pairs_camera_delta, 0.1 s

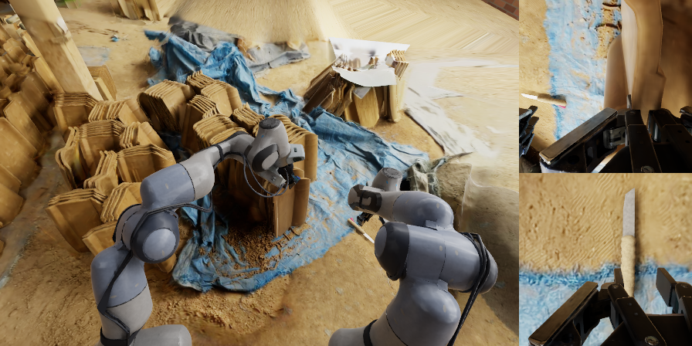R 488 226 1157, 2 67 75, -80 45 -39, 39. L 125 52 1040, 27 62 74, -69 -41 59, 9. Camera 1113, -1 -66 -75

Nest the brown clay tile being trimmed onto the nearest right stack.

R: position x=+1 y=-1 z=+2 rotation rx=+0.3 ry=-0.2 rz=-0.2 grip=+1 | L: position x=+2 y=+5 z=+7 rotation rx=-0.1 ry=+1.5 rz=+0.4 grip=-9
